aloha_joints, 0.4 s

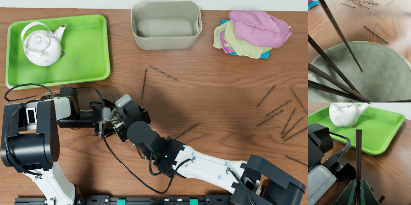R joints 61 96 45 30 21 9, 284 119 157, 75 57 -35, 60 -80 -1, 3. L joints 6 114 48 -37 77 103, 274 118 63, 6 -97 -23, -100 -6 0, 66. Camera 44 39 904, 33 -3 -94, -1 -100 3
[0.098, 1.998, 0.839, -0.640, 1.335, 1.800, 0.73, 1.057, 1.682, 0.781, 0.516, 0.368, 0.156, 0.03]

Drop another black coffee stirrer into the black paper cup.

[0.098, 1.998, 0.839, -0.640, 1.335, 1.800, 0.72, 1.061, 1.717, 0.717, 0.624, 0.362, 0.141, 0.24]
